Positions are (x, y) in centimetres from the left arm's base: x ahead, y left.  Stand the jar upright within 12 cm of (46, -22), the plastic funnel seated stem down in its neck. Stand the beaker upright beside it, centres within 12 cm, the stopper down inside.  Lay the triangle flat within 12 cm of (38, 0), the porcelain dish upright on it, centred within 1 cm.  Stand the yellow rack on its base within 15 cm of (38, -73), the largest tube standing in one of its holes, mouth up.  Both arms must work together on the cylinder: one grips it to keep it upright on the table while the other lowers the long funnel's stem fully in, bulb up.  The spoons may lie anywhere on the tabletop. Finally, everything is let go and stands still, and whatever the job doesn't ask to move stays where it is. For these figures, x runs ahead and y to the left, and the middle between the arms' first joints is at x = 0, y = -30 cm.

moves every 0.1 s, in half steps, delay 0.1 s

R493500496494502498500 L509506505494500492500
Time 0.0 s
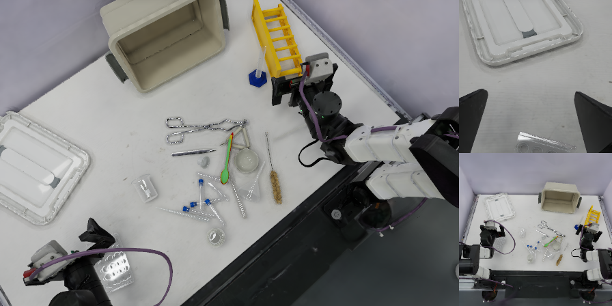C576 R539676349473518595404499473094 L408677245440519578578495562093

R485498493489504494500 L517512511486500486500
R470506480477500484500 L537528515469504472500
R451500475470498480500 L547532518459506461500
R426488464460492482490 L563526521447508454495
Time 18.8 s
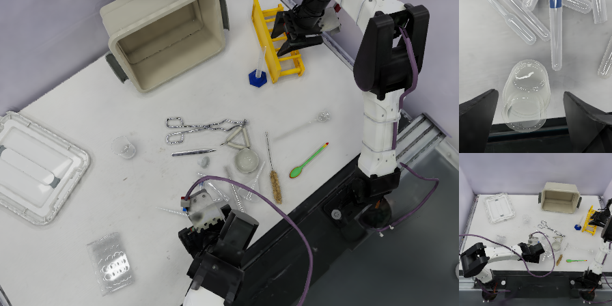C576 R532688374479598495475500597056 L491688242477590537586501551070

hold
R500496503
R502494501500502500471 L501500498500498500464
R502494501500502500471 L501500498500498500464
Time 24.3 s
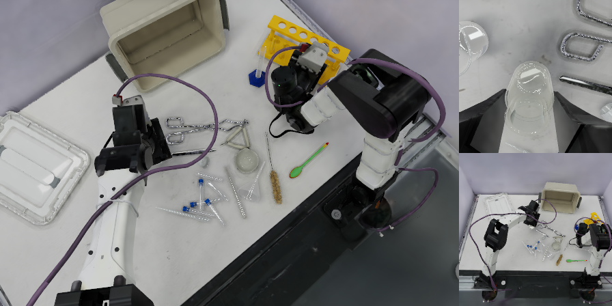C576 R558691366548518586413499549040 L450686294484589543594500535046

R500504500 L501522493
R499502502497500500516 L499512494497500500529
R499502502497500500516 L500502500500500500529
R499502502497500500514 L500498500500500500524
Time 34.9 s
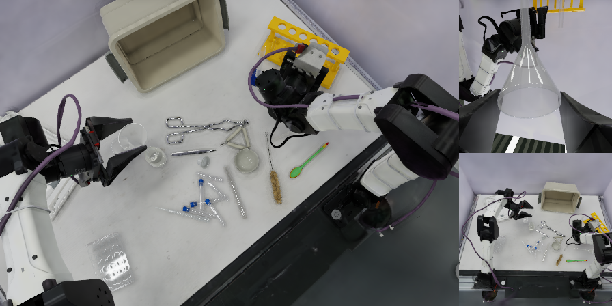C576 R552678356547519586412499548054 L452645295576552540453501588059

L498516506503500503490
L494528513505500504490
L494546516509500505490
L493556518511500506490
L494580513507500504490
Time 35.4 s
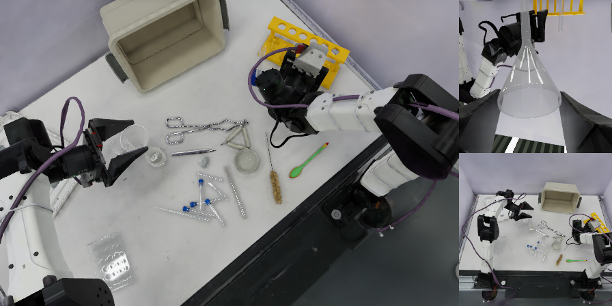C576 R552678356547519586412499548054 L451651295576552540453502588059

L494590513506500505490
L495590512506500505490
L497586510505500504490
L498558509506500505490
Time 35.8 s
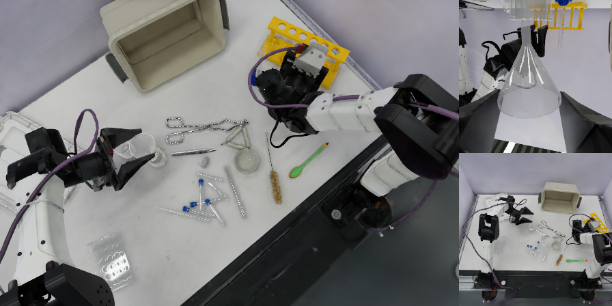C576 R552678356547519586412499548054 L452663294576552539453504588059

L498534509506500505490
L498514509507500504490
L498506509506500505490
L498504509505500504490
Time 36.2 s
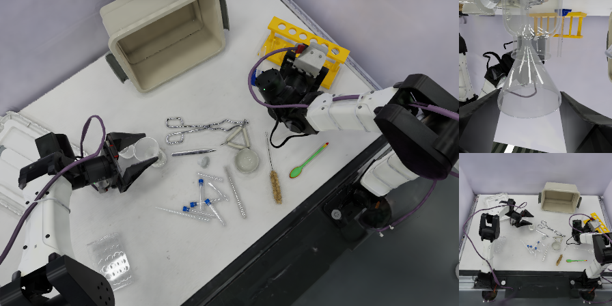C576 R552678356547519586412499548054 L452669294576552539453503588059

L499502507
L499502507
L498502506
L499504504
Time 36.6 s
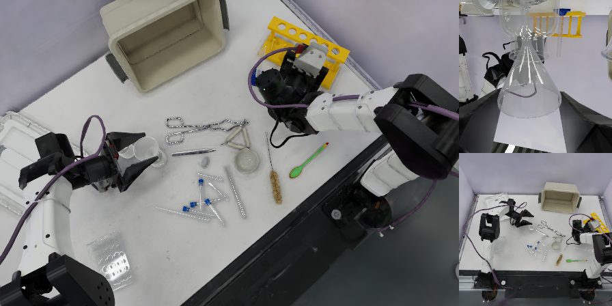C576 R552678356547519586412499548054 L452669295576552540453502588059

L499504504
L500502503502500501530
L500502500499500502530
L498502499499500502525
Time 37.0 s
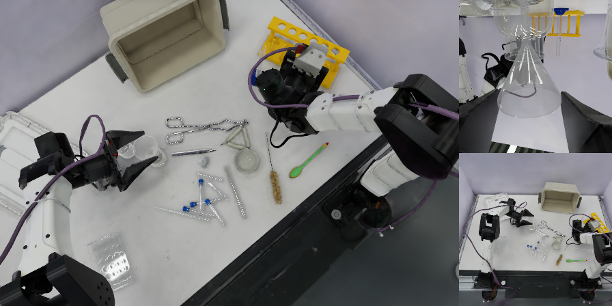C576 R552678356547519586412499548054 L451669295575552541452500588086

hold
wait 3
R518500491498504499500 L500482500502500501500
R535498482497508500500 L500460500503500503500
R569498461492516494500 L501440498
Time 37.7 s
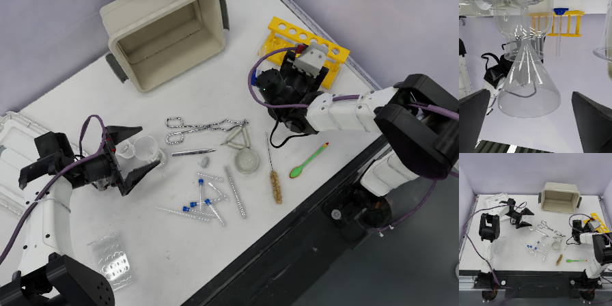C576 R552678356547519586412500548054 L451669295576552540452501588088

R597500440489520491500 L501420498503502505500
R634510426488530483500 L508410499507504514500
R660522414486538476500 L517406498509508518500
R669524434493552481500 L520420491509512530500
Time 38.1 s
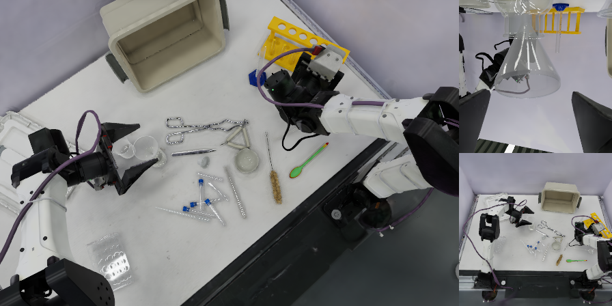C576 R563675350554522581417500555054 L451664295575553539452502588088

R666518453499558489500 L527428489511516543500
R655506473508562496500 L534438487517524558500
R642498482513560500500 L537442487521528569500
R617496480513550497500 L543456499529538581487
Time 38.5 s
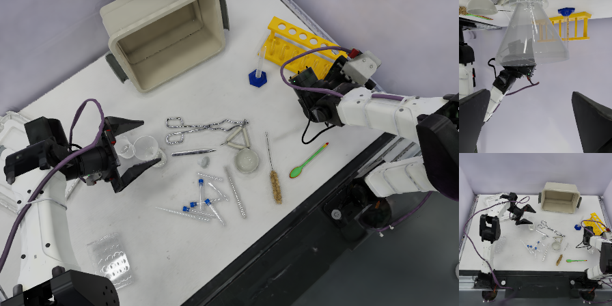C576 R587678344575523562436502577054 L455659295568564535460494591088

R598496482508542496500 L549470510535546589486
R562496484504526493500 L557480519542556594477
R539498488499516492500 L561484527546562595486
R520496491499508492500 L562484535550566596478
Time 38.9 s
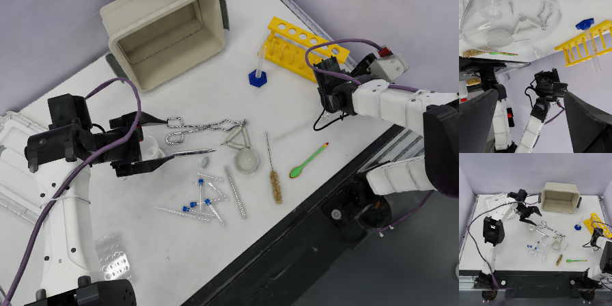C576 R601678342586523545454497589054 L468659296546584528494471596063

R515496492499506492500 L560484544552568595486
R512496492498506490500 L558490553553568593477
R512496492498504490500 L558496558554570592486
R511496493498504490500 L560518560548568589479
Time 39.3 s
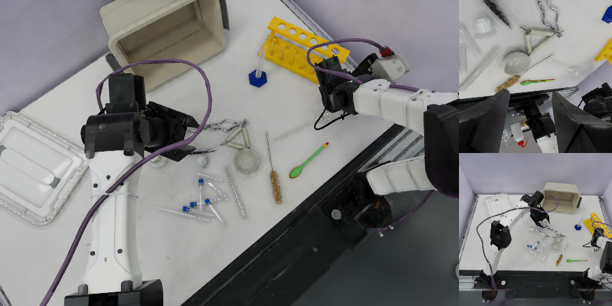C576 R601678342586523545454497589054 L481660299525591532536461585041

R512498492498504490500 L562532559544568588487
R512500492498504490500 L564542558538562583491
R509500492496504492500 L565548556534558578500
R506502492497502495500 L562544551531552570500
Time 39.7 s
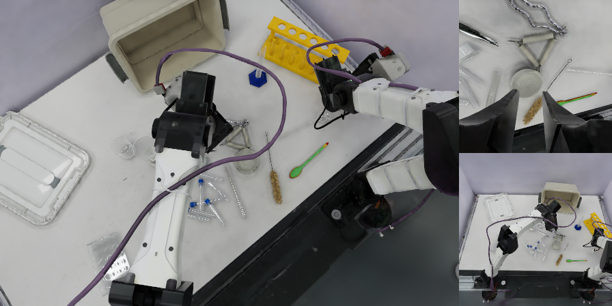C576 R602677342587520544455498589054 L496669301506592539575470559024

R504500495 L559538548529546563500
L548536540525538552500
L542534534521532543500
L528528529517522532500
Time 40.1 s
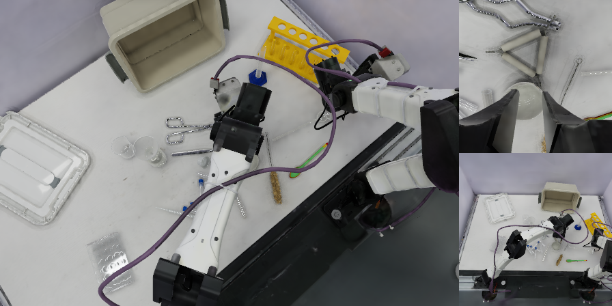C576 R603678341588519543456500590054 L510681302493589544594491533024

L518530522512514526500
L505524522512506517500
L496516523510502513500
L492502525512500510500
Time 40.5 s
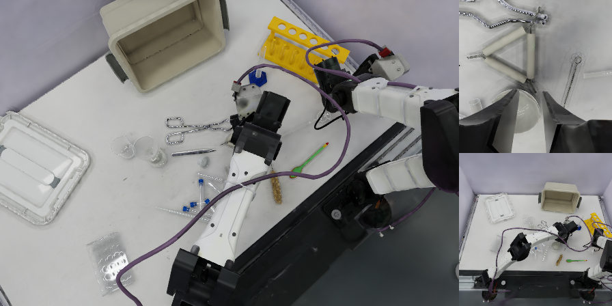C576 R603678341588519543456500590054 L512688302489589544596499527024

L492496525512500507500
L495490525512500507500
L495488522512500507500
L495488522512500507500
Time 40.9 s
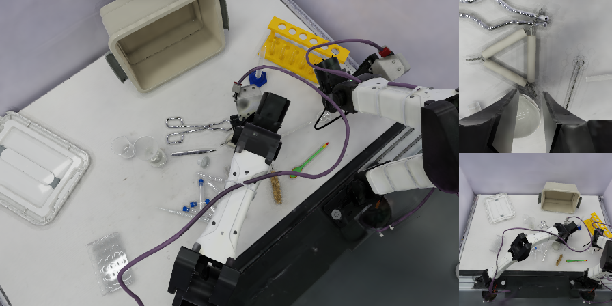C576 R603677341588519543456500590054 L512689302488589544596500527024

L495488522513500506500
L496488520512500505500
L499490514507502504500
L499490507
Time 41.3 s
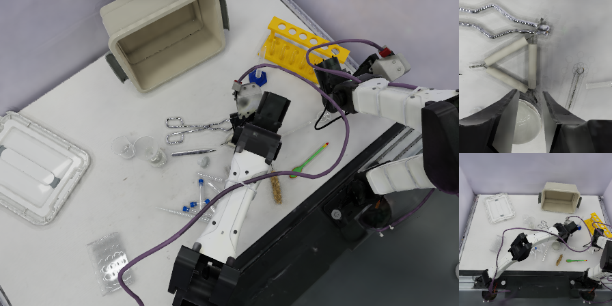C576 R603677341588519543456500590054 L511688304486587548596501527024

L502494501
L503494503
L504494501
L503494500
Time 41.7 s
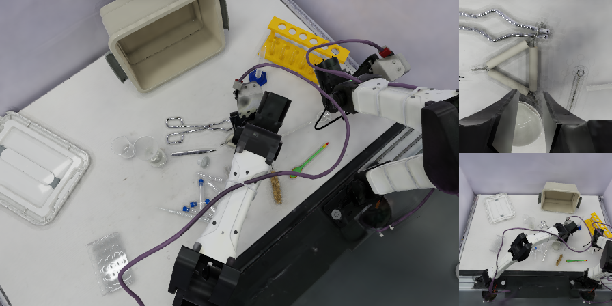C576 R603677341588519543456500590054 L511688305485586549596502527024

L502494501
L502494501
L502494501
L502496501
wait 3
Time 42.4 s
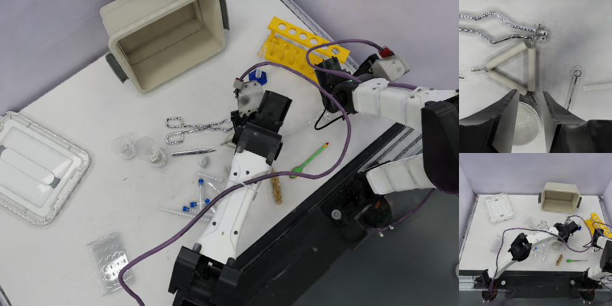C576 R603677341588519543456500590054 L512687305485586549596501527024

L500502497
L500502497
L500502497
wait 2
L498520512
L495540525501500498500
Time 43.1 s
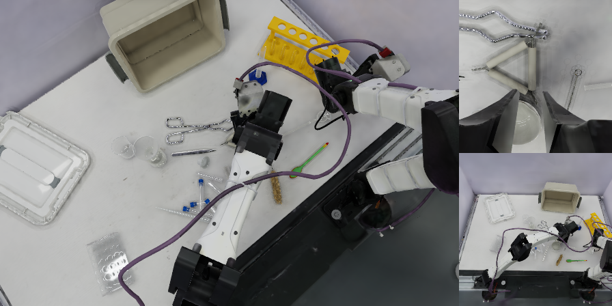C576 R603677341588519543456500590054 L512687305485586549596501527024

L495542522
L497542513
L498524509
L498514509
